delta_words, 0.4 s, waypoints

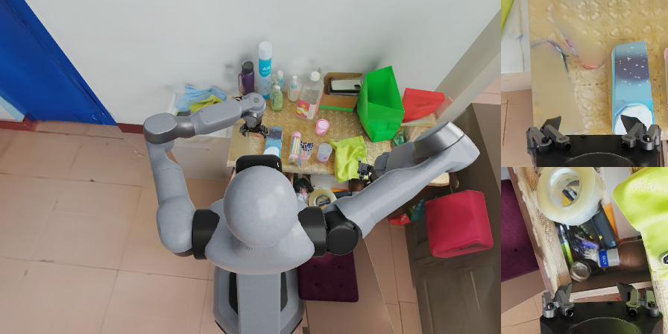R 520 1237 486, 7 100 1, 35 -3 94, 69. L -3 1116 735, 3 98 17, 99 0 -16, 89. Camera 1254, -2 89 46, 100 2 0

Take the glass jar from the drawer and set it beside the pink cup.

R right 9 down 108 near 31 tipnear 4 ccw 13 tipright 2 open 1 L up 3 tipaway 0 open 1
